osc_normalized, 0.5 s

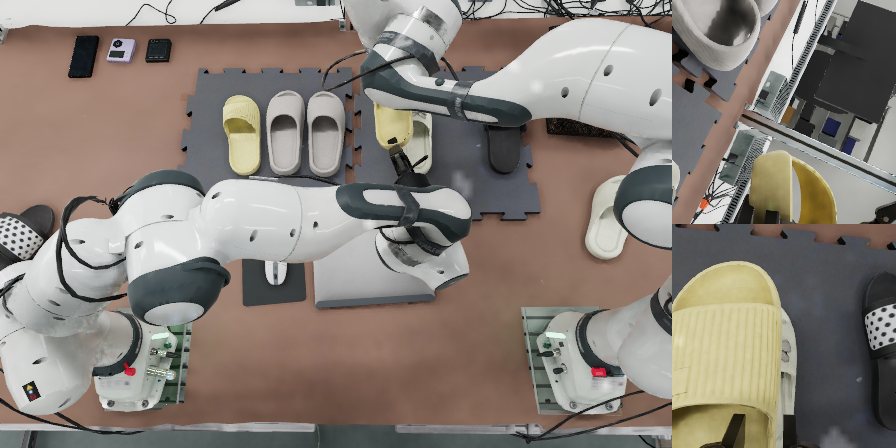R 541 -114 291, 21 -30 -93, -7 -95 30, 26. L 424 -93 222, 95 23 -21, 11 41 91, 9. Camera -44 24 1036, 32 2 -95, 0 -100 -2

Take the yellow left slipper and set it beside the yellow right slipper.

[-0.179, -0.284, 0.051, 0.075, 0.336, -0.059, 0.20, 0.026, 0.174, 0.000, 0.040, 0.042, -0.001, 1.00]
